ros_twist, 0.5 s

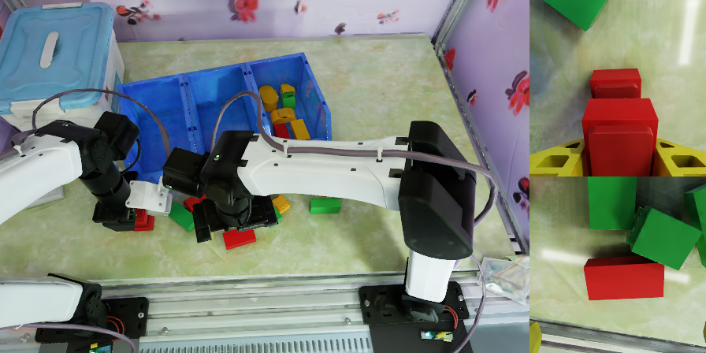R 142 29 83, 5 3 -100, 21 -98 -2, 90. L 190 246 52, -2 1 -100, -100 2 2, 31. Camera -106 -15 707, 50 -2 -87, -5 -100 0

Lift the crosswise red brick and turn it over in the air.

right_twist: {linear: {x: 0.000, y: -0.001, z: -0.003}, angular: {x: 0.01, y: 0.00, z: 0.00}}
right_gripper: {position: 0.090}
left_twist: {linear: {x: 0.000, y: 0.000, z: -0.003}, angular: {x: 0.00, y: 0.00, z: 0.00}}
left_gripper: {position: 0.000}
